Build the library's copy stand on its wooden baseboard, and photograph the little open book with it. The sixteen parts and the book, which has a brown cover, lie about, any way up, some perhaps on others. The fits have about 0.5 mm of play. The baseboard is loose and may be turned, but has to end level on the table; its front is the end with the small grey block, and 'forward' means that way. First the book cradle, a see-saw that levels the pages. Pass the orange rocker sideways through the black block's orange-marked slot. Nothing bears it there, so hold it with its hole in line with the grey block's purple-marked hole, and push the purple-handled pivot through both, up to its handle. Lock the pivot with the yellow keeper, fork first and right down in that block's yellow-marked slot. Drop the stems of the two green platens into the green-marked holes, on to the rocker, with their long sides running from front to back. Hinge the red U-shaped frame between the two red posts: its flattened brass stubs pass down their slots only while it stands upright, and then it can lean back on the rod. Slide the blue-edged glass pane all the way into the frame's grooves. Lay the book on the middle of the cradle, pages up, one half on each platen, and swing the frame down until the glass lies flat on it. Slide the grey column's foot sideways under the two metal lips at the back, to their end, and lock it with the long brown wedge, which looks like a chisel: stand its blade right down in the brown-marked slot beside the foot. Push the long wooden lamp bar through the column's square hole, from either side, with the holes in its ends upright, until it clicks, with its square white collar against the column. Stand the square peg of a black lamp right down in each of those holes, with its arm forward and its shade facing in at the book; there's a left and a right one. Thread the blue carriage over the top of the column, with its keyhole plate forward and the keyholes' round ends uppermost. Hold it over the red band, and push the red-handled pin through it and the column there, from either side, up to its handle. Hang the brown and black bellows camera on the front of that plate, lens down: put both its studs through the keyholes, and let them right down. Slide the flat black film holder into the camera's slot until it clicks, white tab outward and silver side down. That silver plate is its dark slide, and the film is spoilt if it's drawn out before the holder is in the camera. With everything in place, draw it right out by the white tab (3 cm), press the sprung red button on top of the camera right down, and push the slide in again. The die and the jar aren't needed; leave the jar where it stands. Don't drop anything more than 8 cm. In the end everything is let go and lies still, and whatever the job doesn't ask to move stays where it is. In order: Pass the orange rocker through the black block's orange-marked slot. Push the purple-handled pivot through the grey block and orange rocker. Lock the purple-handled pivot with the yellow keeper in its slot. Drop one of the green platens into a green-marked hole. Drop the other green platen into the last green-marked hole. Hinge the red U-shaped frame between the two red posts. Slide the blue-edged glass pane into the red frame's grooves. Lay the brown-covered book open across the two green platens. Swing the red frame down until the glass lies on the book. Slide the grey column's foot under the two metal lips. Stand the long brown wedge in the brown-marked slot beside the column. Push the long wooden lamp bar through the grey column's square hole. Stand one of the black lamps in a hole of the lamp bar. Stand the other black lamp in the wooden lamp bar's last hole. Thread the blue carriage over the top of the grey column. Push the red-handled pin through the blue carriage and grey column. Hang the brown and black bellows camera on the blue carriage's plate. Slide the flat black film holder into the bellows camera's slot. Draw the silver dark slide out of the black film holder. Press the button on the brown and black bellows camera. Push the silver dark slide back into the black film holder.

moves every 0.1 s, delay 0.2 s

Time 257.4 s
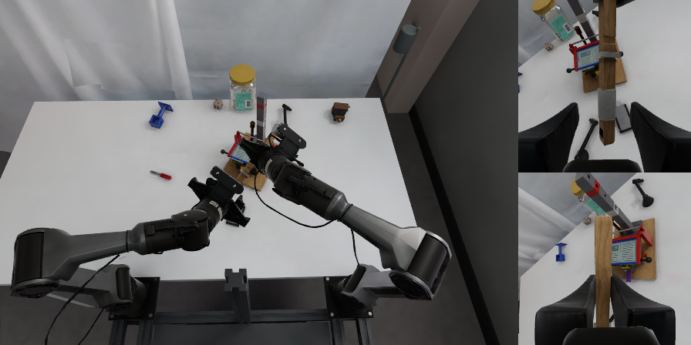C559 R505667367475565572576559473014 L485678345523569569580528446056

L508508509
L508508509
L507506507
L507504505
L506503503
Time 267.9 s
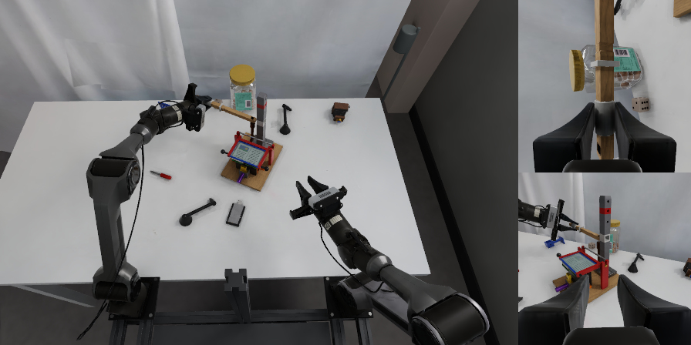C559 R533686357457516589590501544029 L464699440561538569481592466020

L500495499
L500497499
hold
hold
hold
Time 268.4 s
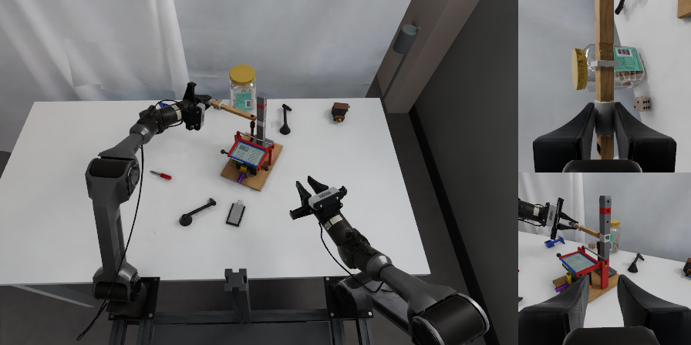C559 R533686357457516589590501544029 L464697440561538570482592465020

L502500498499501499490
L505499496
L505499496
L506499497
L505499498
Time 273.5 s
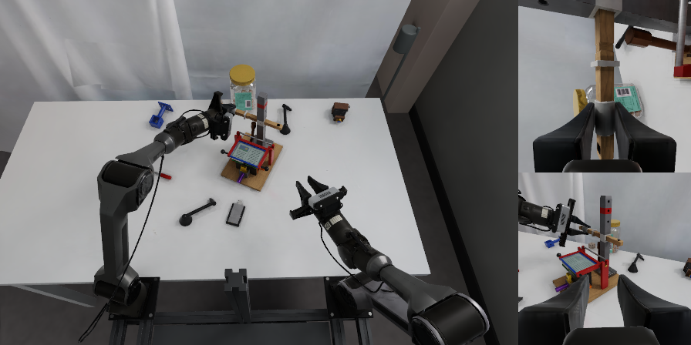C559 R533686357457516589590501544029 L485697430560538570483592464020

L510500495
L511500495
L511500495
L511500495
L511500494
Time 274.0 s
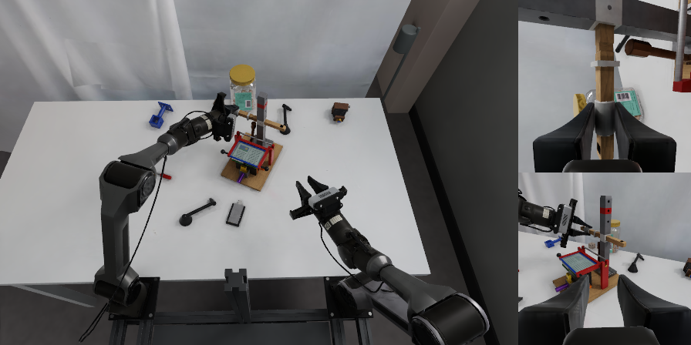C559 R533686357457516589590501544029 L488697429560538570483592464020

L512500494
L511500495
L511500495
L511500495
L510500495
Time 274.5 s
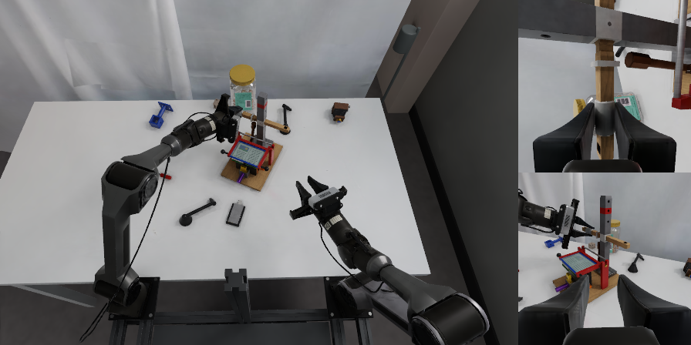C559 R533686357456516589590501544029 L491697427560538570483592464020

L511499494
L512500494
L511500495
L509500496
L506500497
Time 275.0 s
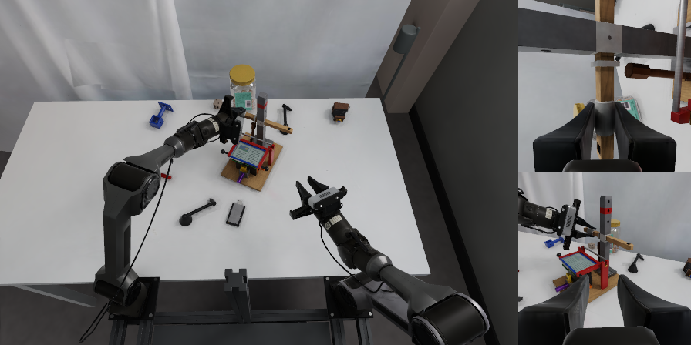C559 R533686357456516589590501544029 L493697426560538570483592464020

L504500498
L502500499
L502500499
L502500499
L502500499
L502500499
L502500499
L502500499
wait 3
R500499511498502500500 L501500500500501500516
R501497523495504499500 L501500499500501500516
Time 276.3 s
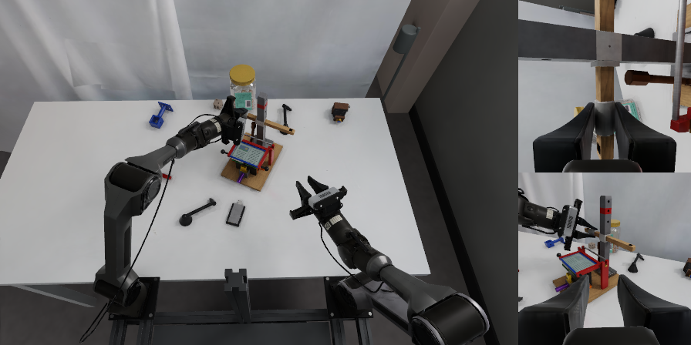C559 R533686357456516589590501544029 L495697425560538570483592464020

R502494535492506499500 L501500500499501499511
R504493542490508499500
R504495539490507499500 L497501502
R506495539490507499500 L492498500500498500500
R508493540491508500500 L488495497
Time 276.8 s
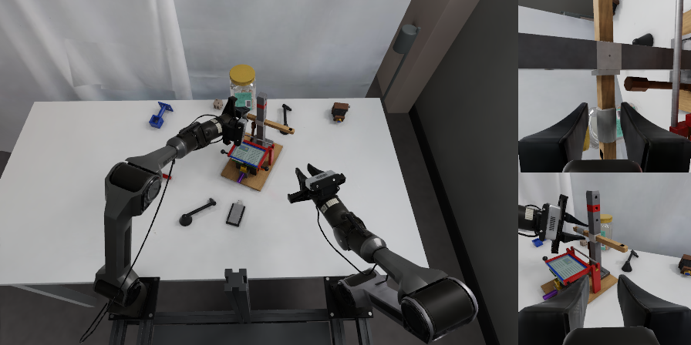C559 R534685368462524590592503538029 L496697424562538568483592465034

R508492537492508501500 L486495495501498501500
R508492537493508502500 L485490491
R510492539493509503500 L483487488
R510492537494508503500 L484486488
R511491537494508503500 L482489481496498498500
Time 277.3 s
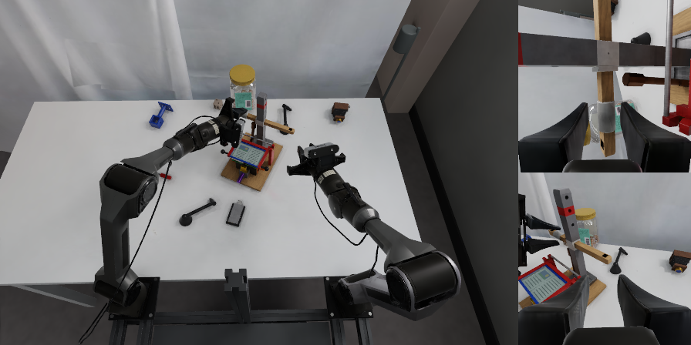C559 R537683385472534590596507528029 L494695421561538569482592465034

R511491539494508504500 L479493473493497497500
R511492536494508504500 L480496471491497497500
R510494535494507505500 L479500468490496497500
R508496535494506505500 L479503465488496496500
R507497536494506506500 L477506462487495496500
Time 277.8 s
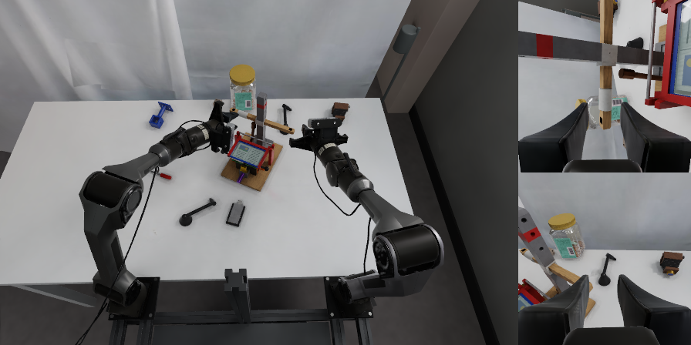C559 R541680401480539590598513516029 L487691412561541568486590459034

R504498524496504505500 L483505475491496497500
R503501524495504505500 L484507475491496497500
R502504528494504506500 L482509470490496497500
R503506534493504507500 L479510463488495496500
R502504523495503506500 L485507474492496497500
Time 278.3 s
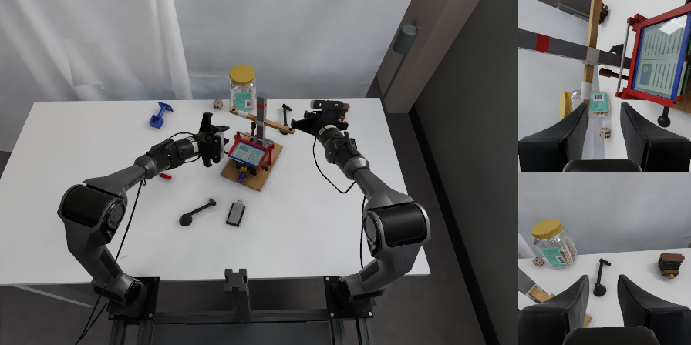C559 R544681413484544588598518509029 L480692399560547565492584446034

R500508521494502506500 L485509474492495497500
R498512524493501507500 L483512470490495497500
R497516529492500507500 L479514464488493496500
R497510520495500506500 L484510476491495497500
R494513517495499506500 L485512475491494497500
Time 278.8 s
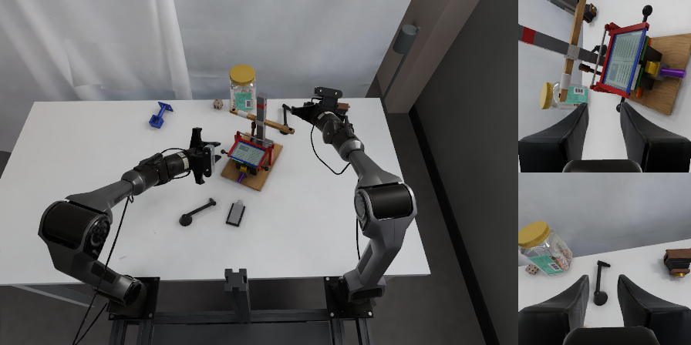C559 R545687425484551585596527502029 L474695386558553562499576435034

R492517519494499506500 L483515471489493496500
R490522522493499507500 L480518465487492495500
R487527521492498507500 L479521465486491495500
R486530519491498508500 L480522465486490495500
R486526516492498507500 L482520470487491495500
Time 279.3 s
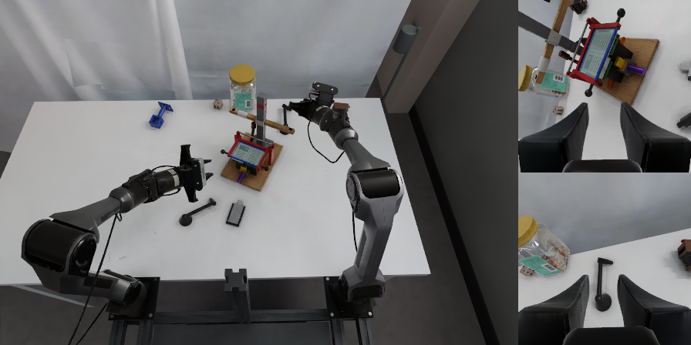C559 R543697434480557580594534499029 L468700374556559558510566425034

R485527515493498507500 L482519472487490495500
R485528515493498508500 L482520473487489495500
R485526513494498508500 L484519475488489495500
R484526512494497508500 L483520474487488495500
R484522511495497507500 L483520475487488495500
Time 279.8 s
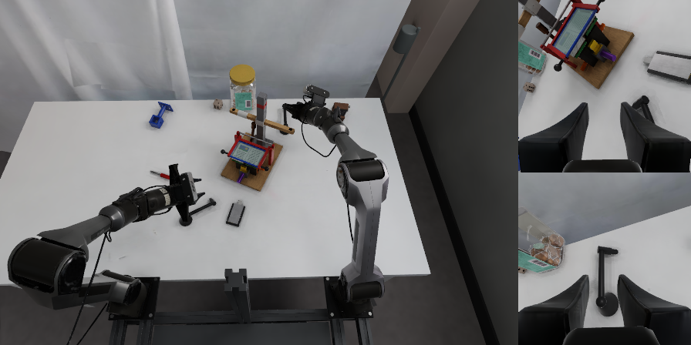C559 R538712441474564572591542496029 L461708362553565555524550417034

R485516510496497506500 L485518478488488495500
R488508508498497504500 L488517480490490496500
R491502506500498502500 L490516483491492497500
R492498505 L491514486492492497500
R492496504 L492511489494493497500
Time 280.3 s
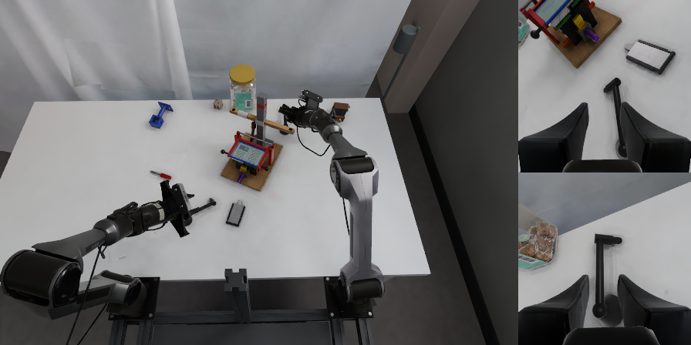C559 R535723445469567568588547495029 L456715352551569551538535414034

R492495504 L494510491495494498500
R494494503 L495507494497496499500
R494493502 L498507497498497500500
R494492501 L499508499
R494492501 L500510500
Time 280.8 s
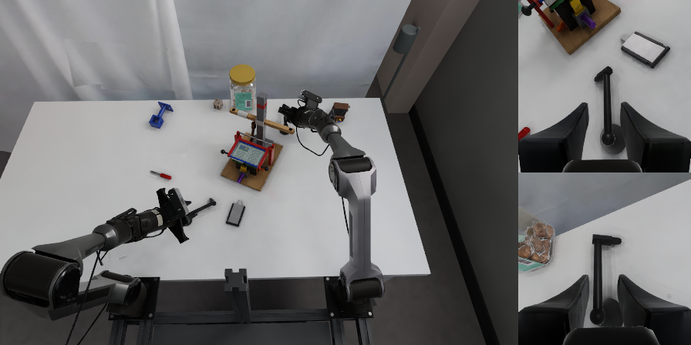C559 R534725446469567568588547494029 L454718349549571550545528416034

R494492501 L501514500
R494492501 L500512498
R495493501 L499509497
R496494500 L499507496
R497496499 L499507495
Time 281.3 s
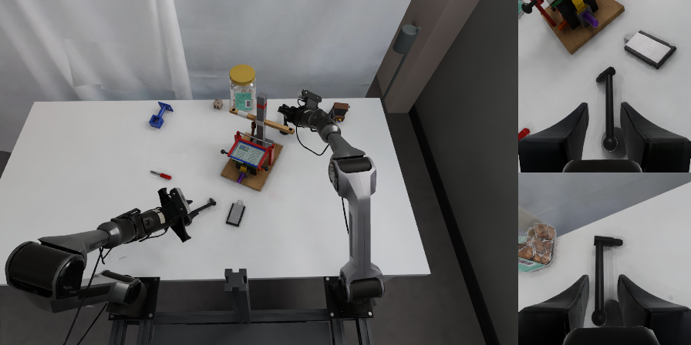C559 R534724446468566568588547495029 L455720351548571552547529416034

R498497499 L499507495
R499497500 L499506495
R499497500 L499505496
R500497500 L500503498
R500497501 L500502499
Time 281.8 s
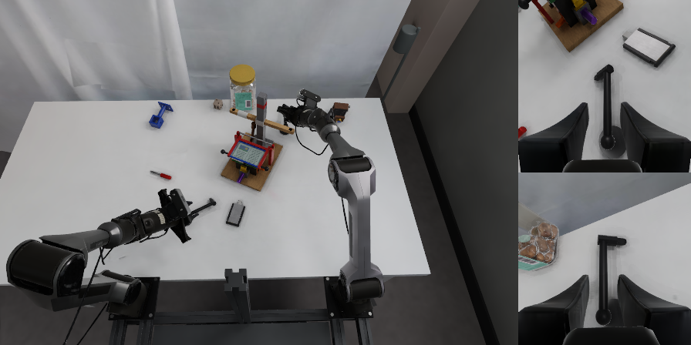C559 R533724446467566567588548495029 L454721350548571551547528416034

R500498501
hold
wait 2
R498505505
R496511509
R496513507
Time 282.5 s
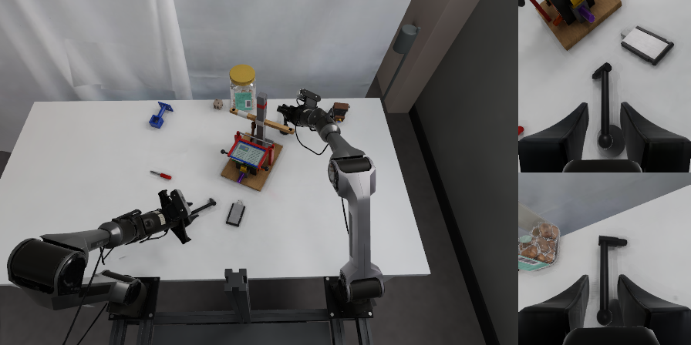C559 R533723447467566568588548496029 L454721350548572550546528416034

R496520506
R497522506
R497521506
R498518504
R498517503
